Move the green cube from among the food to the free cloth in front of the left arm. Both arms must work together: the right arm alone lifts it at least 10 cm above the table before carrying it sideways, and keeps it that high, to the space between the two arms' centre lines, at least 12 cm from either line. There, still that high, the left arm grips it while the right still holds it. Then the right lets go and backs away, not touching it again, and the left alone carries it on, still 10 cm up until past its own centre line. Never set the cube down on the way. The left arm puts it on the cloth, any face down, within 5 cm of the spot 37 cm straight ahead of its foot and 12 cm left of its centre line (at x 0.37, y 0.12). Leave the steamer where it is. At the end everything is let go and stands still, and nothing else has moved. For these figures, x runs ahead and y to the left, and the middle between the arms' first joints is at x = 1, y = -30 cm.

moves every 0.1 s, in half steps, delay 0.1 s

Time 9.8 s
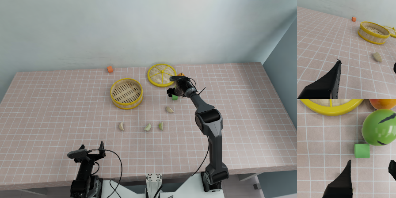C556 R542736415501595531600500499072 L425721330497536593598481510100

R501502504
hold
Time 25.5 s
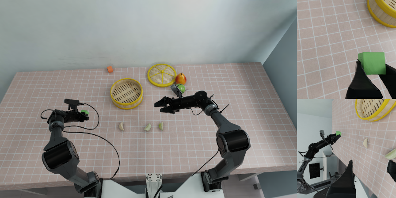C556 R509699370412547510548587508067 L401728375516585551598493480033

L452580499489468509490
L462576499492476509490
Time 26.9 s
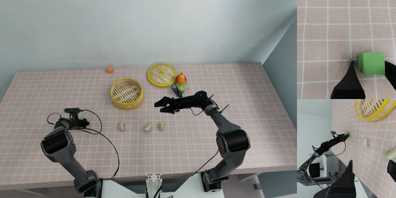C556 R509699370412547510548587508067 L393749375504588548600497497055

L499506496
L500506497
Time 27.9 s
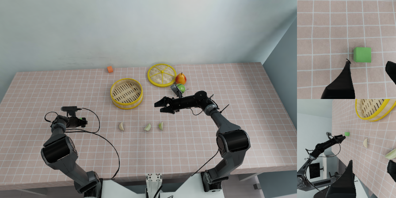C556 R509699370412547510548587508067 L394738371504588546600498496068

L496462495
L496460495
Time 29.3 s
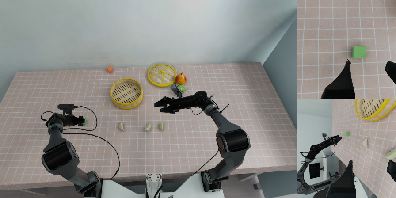C556 R509699370412547510548587508067 L393729369504588547600498496068

hold
hold
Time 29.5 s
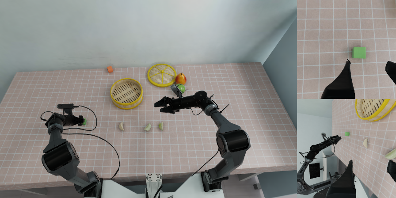C556 R509699370412547510548587508067 L393729369504588547600498496068

hold
hold
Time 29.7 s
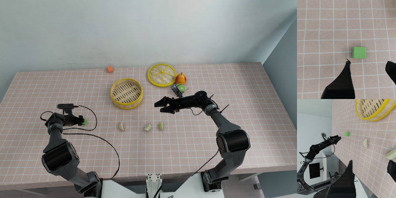C556 R509699370412547510548587508067 L393729369504588547600498496068

hold
hold
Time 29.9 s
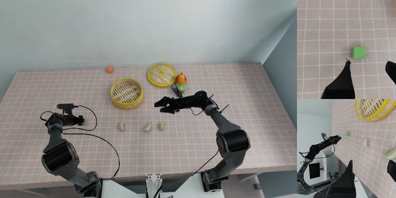C556 R509699370412547510548587508067 L393729369504588547600498496068

hold
hold
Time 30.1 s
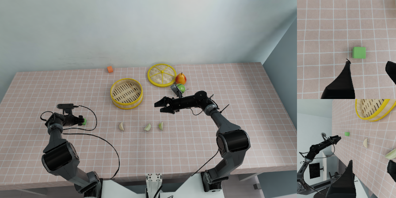C556 R509699370412547510548587508067 L393729369504588547600498496068

hold
hold
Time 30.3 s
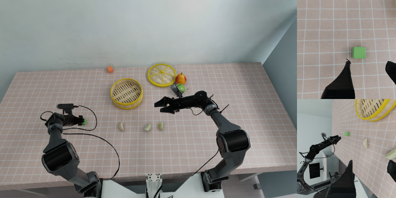C556 R509699370412547510548587508067 L393729369504588547600498496068

hold
hold
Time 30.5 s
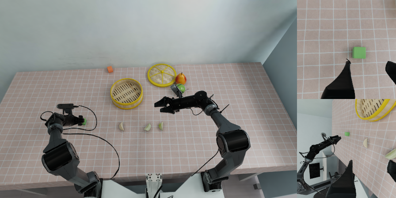C556 R509699370412547510548587508067 L393729369504588547600498496068

hold
hold
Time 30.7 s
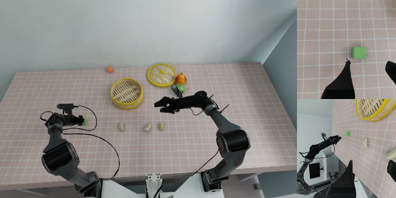C556 R509699370412547510548587508067 L393729369504588547600498496068

done
